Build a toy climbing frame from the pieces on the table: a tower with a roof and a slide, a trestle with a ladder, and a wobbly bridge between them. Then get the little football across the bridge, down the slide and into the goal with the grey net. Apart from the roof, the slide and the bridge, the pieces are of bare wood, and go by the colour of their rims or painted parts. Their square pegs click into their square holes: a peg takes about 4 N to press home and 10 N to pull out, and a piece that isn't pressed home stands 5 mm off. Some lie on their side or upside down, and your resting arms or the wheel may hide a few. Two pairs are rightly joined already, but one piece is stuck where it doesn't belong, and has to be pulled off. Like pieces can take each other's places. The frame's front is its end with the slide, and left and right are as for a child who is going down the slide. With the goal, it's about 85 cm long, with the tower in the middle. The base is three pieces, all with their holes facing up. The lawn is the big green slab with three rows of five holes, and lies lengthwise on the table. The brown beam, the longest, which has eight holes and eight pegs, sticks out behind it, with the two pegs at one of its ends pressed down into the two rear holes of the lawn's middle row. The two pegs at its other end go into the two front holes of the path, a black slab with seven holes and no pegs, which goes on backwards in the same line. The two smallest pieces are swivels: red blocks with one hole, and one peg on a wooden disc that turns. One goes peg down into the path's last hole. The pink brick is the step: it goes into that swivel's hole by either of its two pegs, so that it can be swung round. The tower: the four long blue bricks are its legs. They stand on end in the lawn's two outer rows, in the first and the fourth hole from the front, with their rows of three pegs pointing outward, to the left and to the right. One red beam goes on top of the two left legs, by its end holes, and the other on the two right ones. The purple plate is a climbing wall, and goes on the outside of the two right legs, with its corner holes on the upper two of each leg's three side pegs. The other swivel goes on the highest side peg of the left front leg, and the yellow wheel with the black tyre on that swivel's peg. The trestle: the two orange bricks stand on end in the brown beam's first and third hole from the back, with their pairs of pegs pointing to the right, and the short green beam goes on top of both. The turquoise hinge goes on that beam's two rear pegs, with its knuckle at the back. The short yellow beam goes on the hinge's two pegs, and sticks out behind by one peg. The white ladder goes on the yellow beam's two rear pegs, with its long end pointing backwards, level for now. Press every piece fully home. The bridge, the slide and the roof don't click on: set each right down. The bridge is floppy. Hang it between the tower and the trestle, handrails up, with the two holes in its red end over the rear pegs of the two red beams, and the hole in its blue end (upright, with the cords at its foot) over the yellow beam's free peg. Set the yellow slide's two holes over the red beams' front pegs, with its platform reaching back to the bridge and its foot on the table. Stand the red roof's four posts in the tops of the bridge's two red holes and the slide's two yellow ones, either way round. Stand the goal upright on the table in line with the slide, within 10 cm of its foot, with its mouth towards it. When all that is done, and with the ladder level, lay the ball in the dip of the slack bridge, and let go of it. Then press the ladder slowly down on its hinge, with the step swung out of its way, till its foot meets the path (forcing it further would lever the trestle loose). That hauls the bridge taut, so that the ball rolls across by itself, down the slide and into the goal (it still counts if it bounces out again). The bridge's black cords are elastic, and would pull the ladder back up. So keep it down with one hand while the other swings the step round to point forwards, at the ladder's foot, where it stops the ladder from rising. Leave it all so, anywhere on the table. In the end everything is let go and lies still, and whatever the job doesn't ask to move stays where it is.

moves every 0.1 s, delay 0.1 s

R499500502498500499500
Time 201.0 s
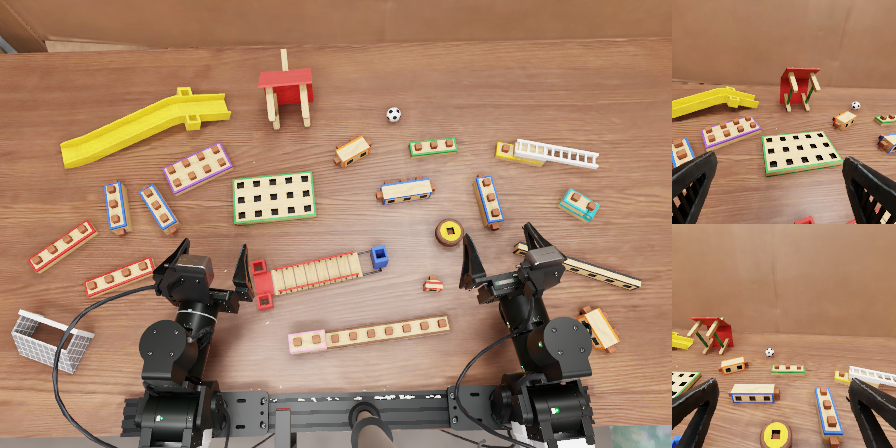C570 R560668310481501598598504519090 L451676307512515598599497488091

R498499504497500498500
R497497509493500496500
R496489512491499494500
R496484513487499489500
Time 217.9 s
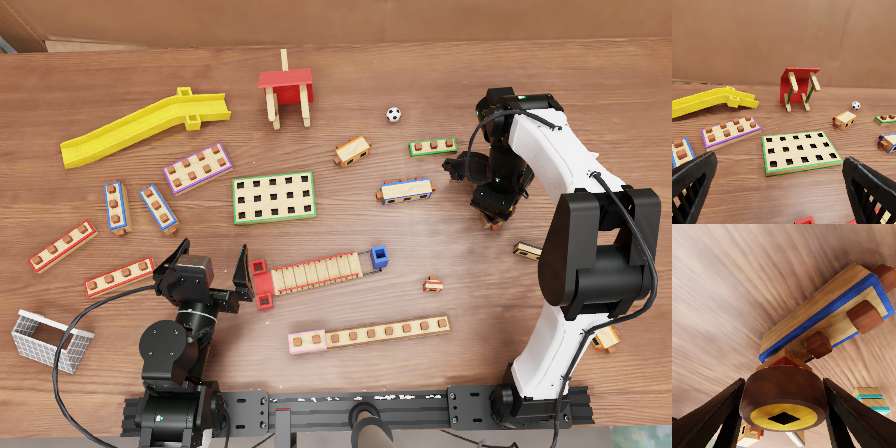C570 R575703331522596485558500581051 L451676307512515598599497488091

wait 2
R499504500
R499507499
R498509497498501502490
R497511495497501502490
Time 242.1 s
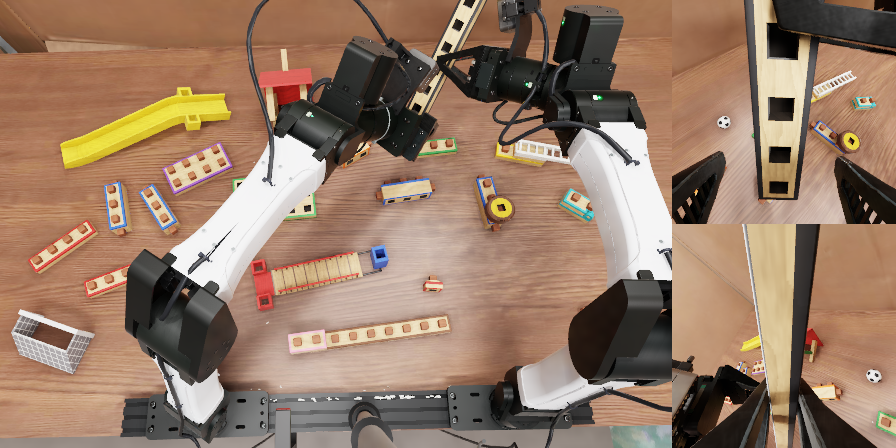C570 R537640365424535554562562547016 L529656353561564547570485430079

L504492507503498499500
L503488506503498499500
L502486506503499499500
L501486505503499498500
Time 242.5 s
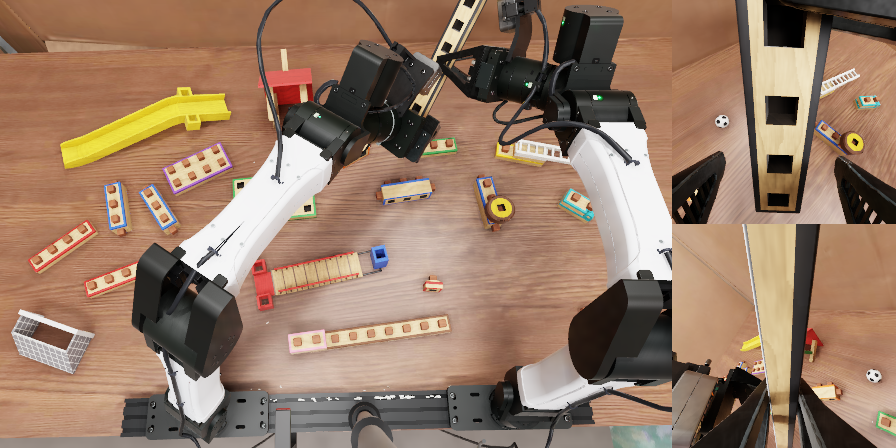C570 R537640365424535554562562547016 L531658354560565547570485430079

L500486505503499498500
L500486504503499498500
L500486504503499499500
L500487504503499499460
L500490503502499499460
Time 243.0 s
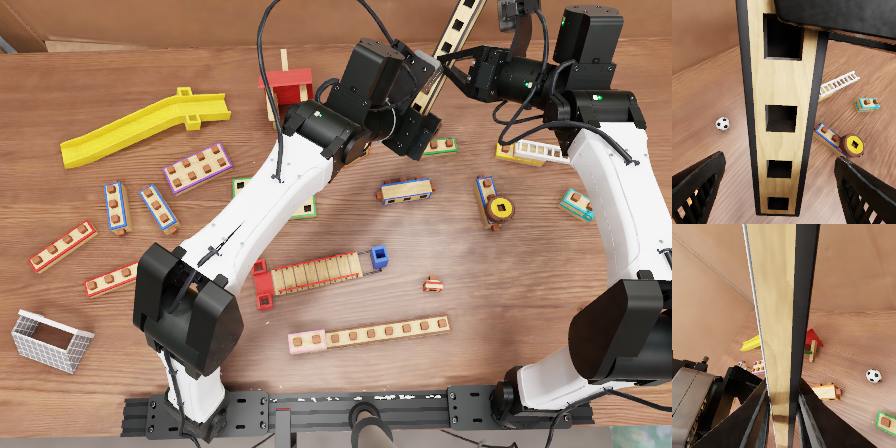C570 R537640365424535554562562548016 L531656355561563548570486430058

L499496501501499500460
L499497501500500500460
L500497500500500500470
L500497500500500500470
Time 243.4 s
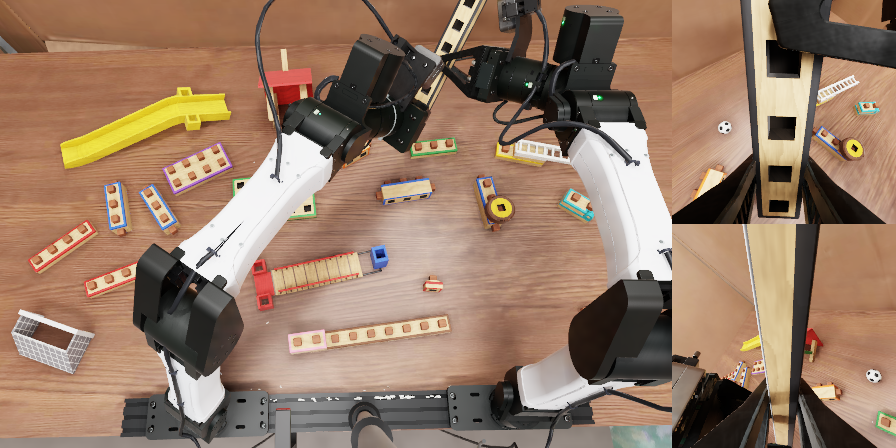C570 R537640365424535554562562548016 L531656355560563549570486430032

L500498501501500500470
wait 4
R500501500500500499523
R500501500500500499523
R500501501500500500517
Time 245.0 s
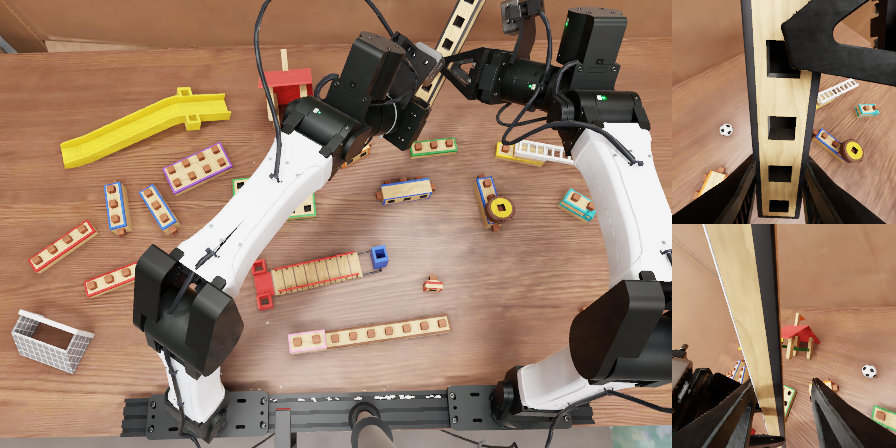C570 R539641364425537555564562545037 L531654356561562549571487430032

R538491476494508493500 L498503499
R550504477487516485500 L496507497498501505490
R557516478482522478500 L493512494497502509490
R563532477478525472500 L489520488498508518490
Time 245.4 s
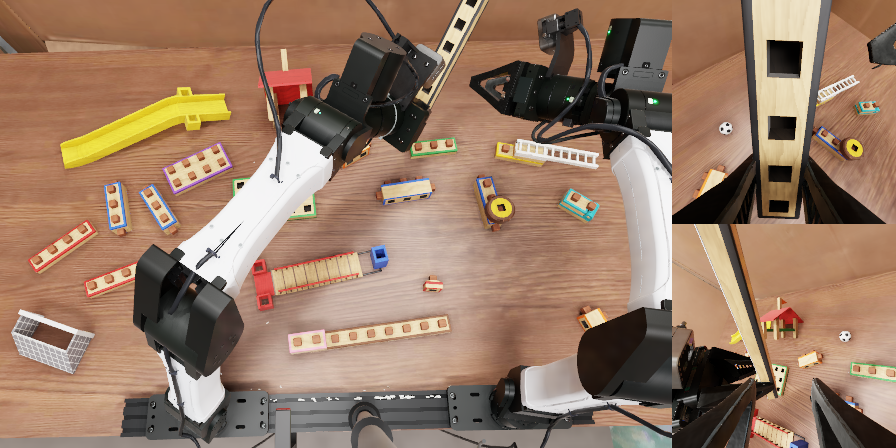C570 R554643353438556554575563521037 L530657354558567547570488430032

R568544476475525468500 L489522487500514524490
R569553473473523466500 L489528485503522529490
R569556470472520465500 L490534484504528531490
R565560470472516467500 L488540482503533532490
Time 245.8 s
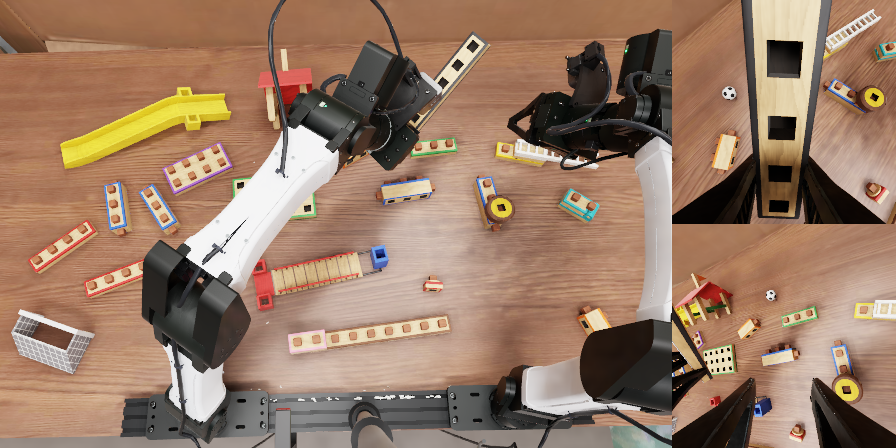C570 R572656342472585544592537487037 L524667347543584534559502419032

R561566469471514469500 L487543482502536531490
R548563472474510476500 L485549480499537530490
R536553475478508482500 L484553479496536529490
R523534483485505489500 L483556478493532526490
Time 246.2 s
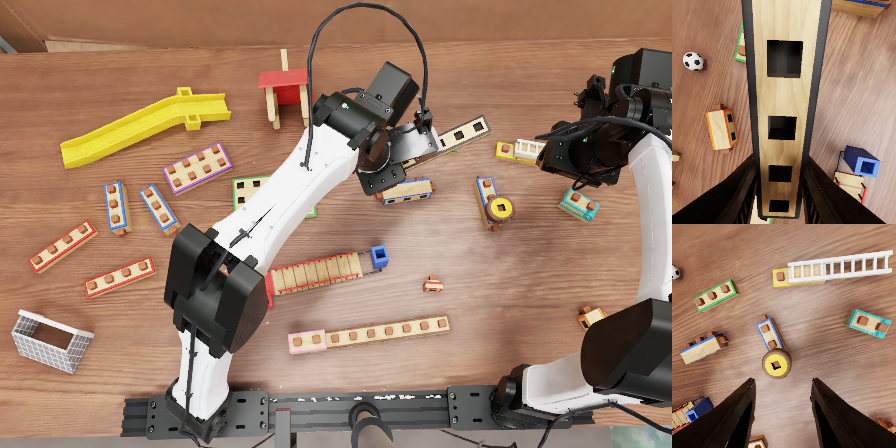C570 R585669336497596527595511472037 L519682340525595519529511405032

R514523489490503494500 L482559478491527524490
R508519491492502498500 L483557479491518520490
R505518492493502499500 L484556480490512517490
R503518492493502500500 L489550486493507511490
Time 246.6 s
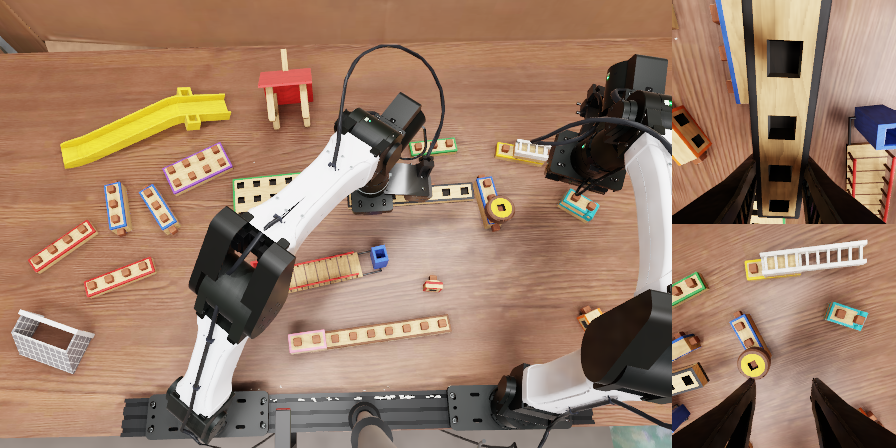C570 R589672335505597523595503470037 L514699334506600507502506400032

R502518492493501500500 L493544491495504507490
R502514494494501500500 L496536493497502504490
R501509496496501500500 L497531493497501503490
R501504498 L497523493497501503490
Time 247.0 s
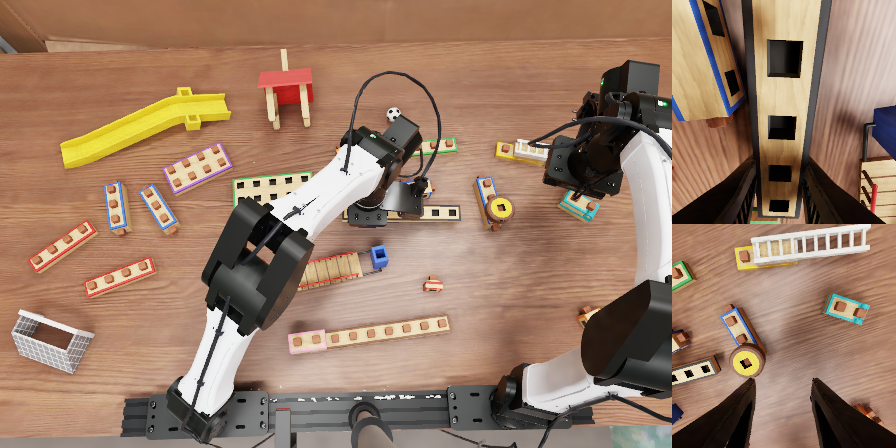C570 R590676333505598517595500469037 L512711333500600504498504400032

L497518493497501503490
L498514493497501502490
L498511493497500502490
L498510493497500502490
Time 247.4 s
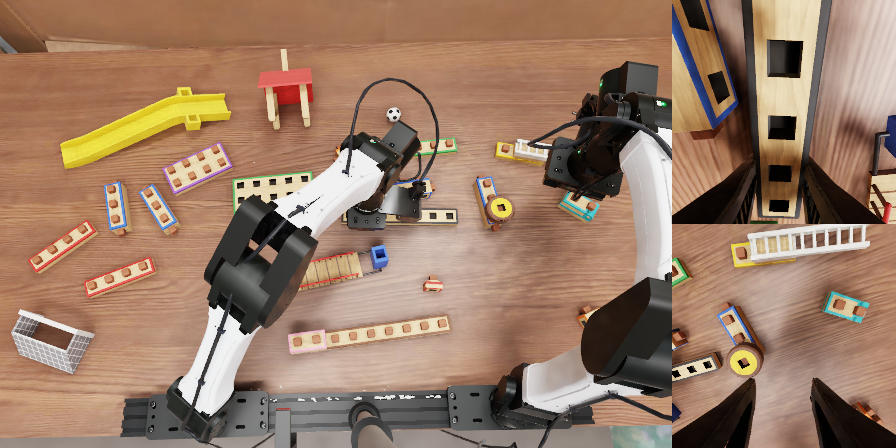C570 R590676333505598517595500469037 L512714332500600504498504400032

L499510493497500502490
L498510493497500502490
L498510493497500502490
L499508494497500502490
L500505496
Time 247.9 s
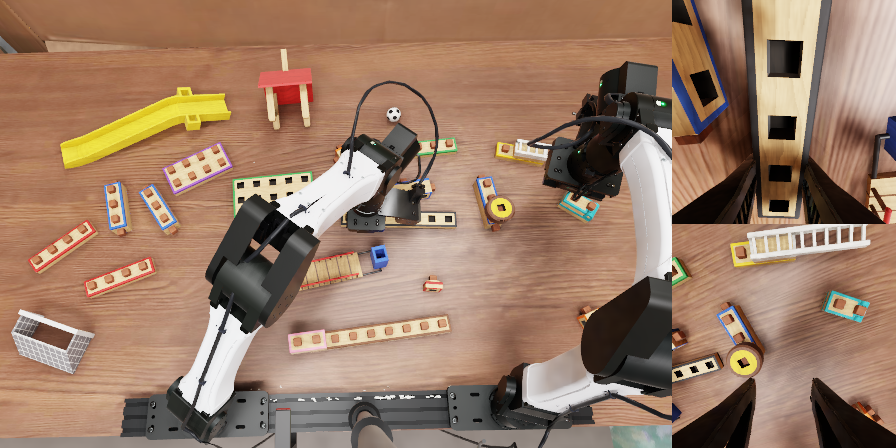C570 R590676333505598517595500469037 L512715332499600502497502400032

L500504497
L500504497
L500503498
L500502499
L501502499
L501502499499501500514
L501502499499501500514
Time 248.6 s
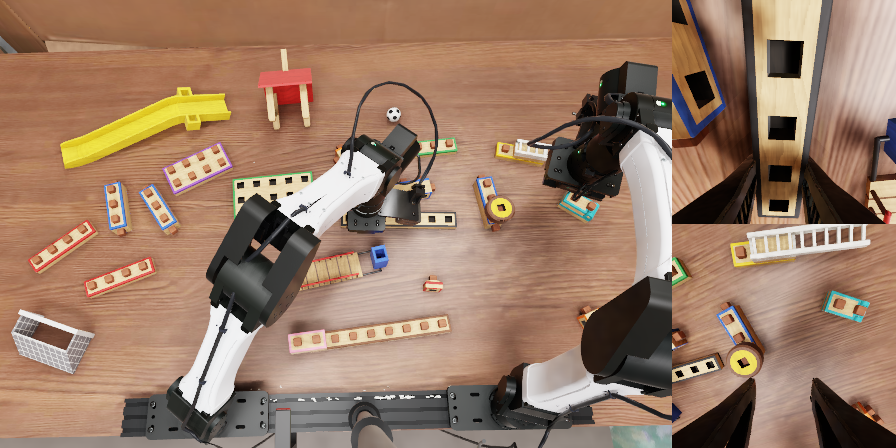C570 R590676333505598517595500469037 L512715331499600502498502400032

L501502499500501500513
L500502499
L500502498
L499502497
L499498498500500500500
L499494499501500499500
L499486499
L499477499
L489464504501498499505
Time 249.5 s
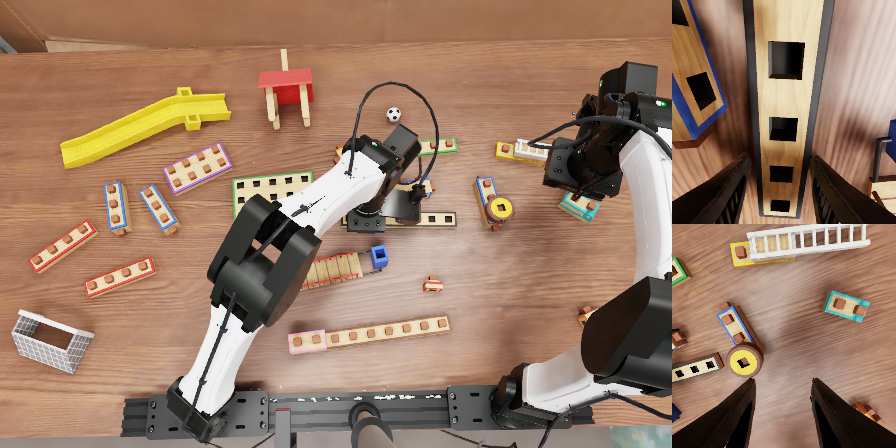C570 R590676333505598517595500469037 L512715331497600502497501400044

L482451513503496497505
L465445527505492495512
L448441537507489494510
L433445542508487493513
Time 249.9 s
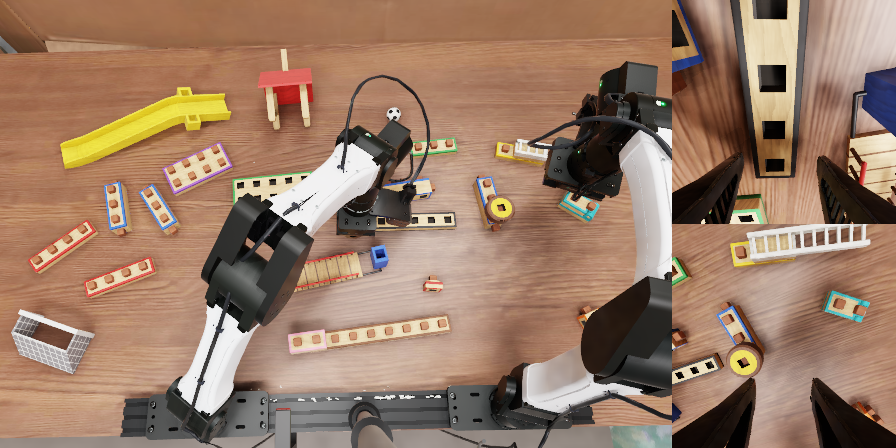C570 R590676333505598517595500469037 L501709331493600495503495400058

L427451541509488494509
L424459535508490495512
L422464530506491496508
L420468526506491496512
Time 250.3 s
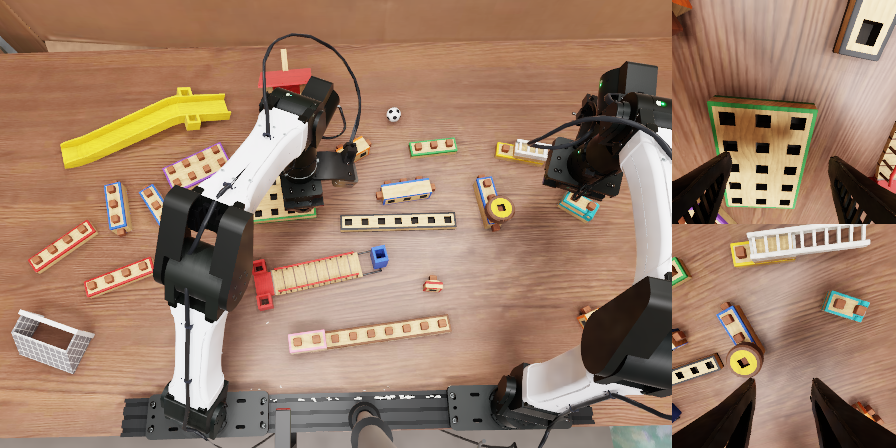C570 R590676333505598517595500469037 L475702342495600495519496402074

L419469526507491496508
L419470526508490496510
L419472524508490497507
L420480521507490497506
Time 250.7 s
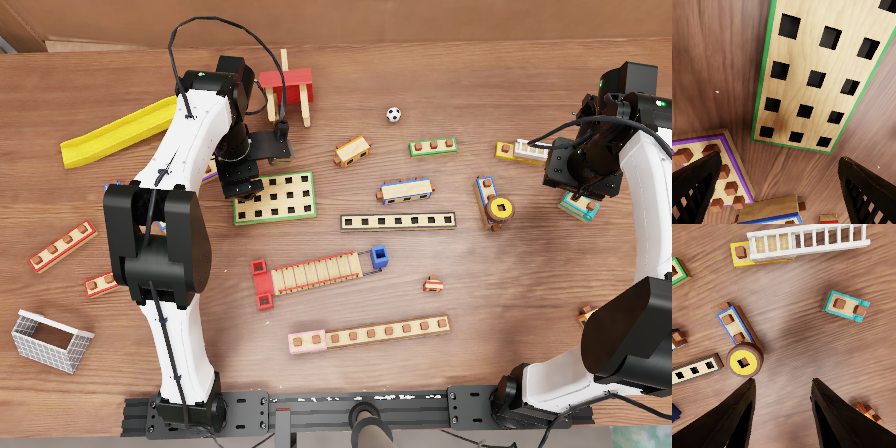C570 R590676333505598517595500469037 L451699347496600495531497405086

L421489517505490498500
L432499512503491498500
L443503510504492498500
L463505508504495498500
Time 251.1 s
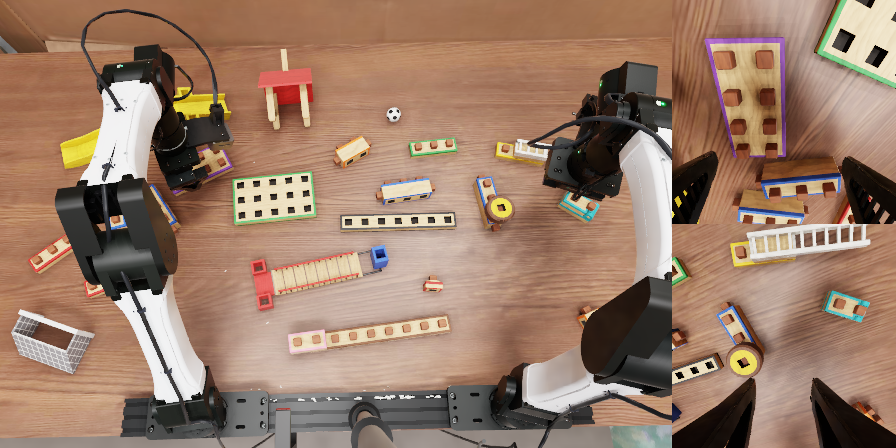C570 R590676333505598517595500469037 L427700351498600496543498410090

L477507508505497498500
L487504509506498499500
L491502505505499499500
L493500500503499498500
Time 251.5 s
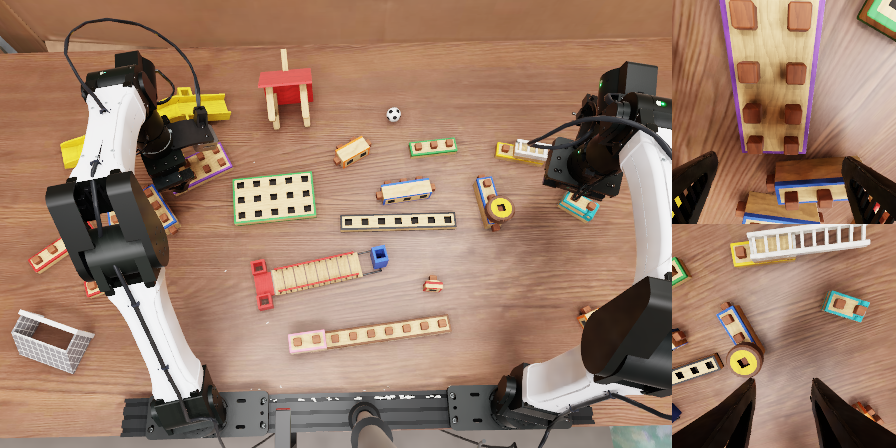C570 R590676333505598517595500469037 L421705353498600497545499411090

L493497499502499498500
L492495500503498498500
L492495501503498499500
L492495500503498499500
L492495500503498499500
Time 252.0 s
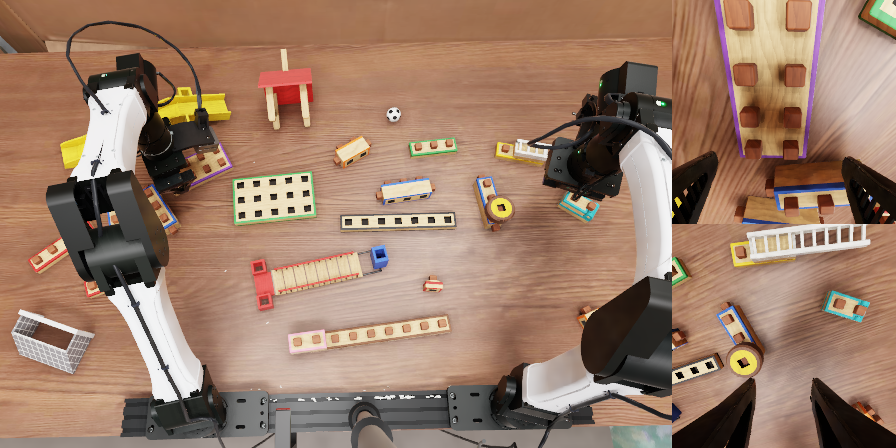C570 R590676333505598517595500469037 L421706353498600497545498411090

L493494500
L496493501
L499492502
L501492502
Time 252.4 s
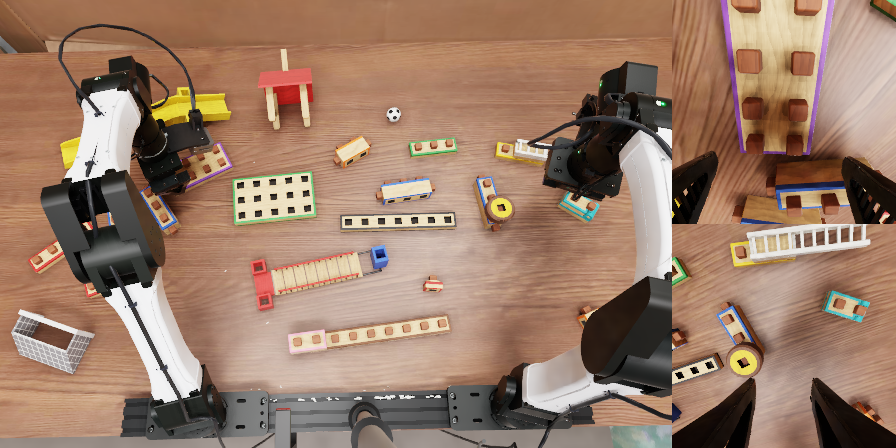C570 R590676333505598517595500469037 L419706352499600498547498412090

L500492502
L500492502
L500493502
L500495501
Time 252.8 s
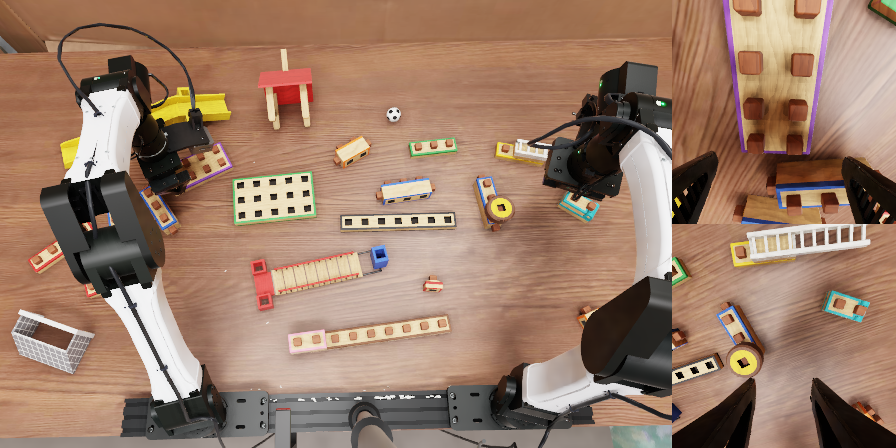C570 R590676333505598517595500469037 L419705352499600499547499412090

L500497501
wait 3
L501503501
L501505501
L502511503499500499500
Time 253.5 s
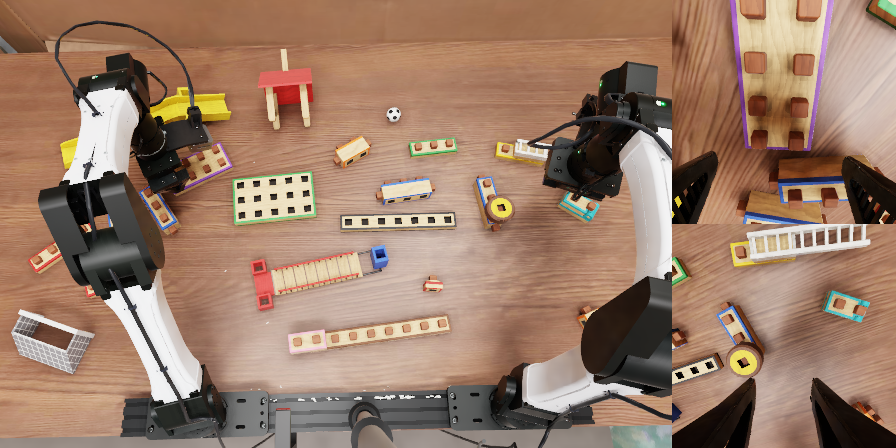C570 R590676333505598517595500469037 L419704353499600500547501412090

L503518502
L503525502
L504532499496500499500
L504535496494500498500
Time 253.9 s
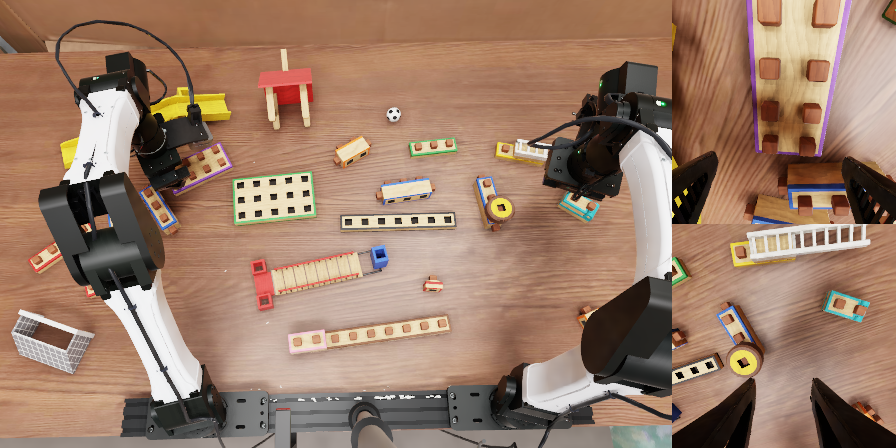C570 R590676333505598517595500469037 L418705355499600504547504412090

L504537495494500498500
L503534494494500498500
L504529493494500499500
L504524494494500499500
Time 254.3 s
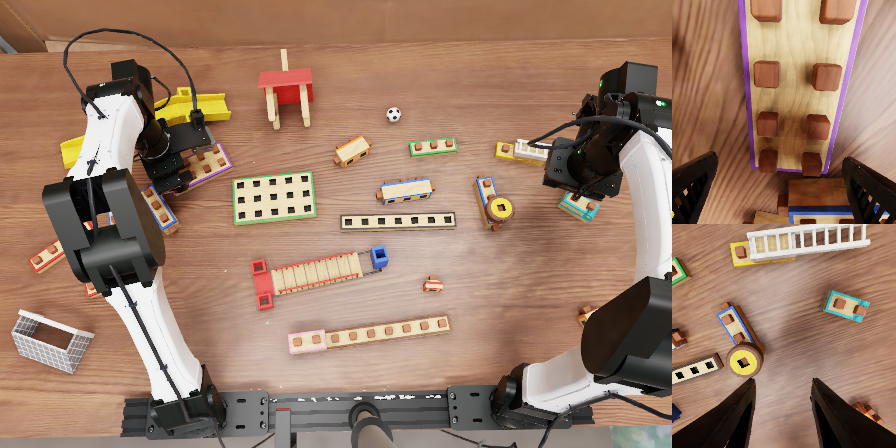C570 R590676333505598517595500469037 L418710355499600503547503412090

L503522494495500499500
L503521494495500499500
L503521494495500499500
L503520494495500499500
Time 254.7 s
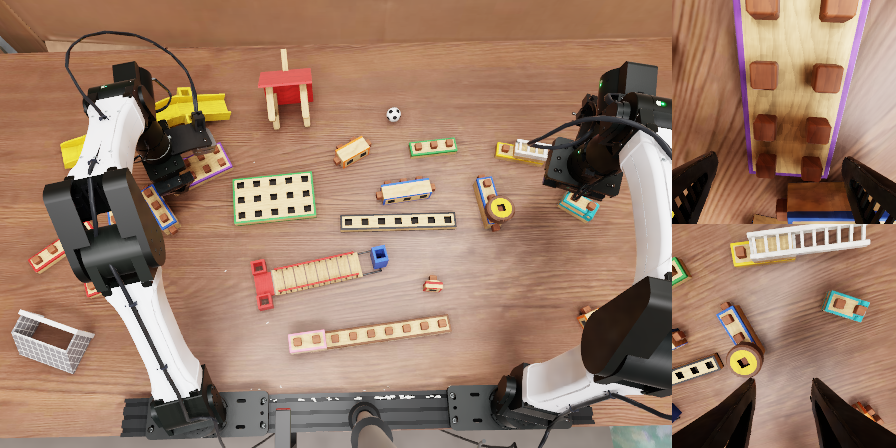C570 R590676333505598517595500469037 L418711355499600503547503412090

L503519495495500499500
L502517495495500499460
L501511497497500499460
L501503499499500500460
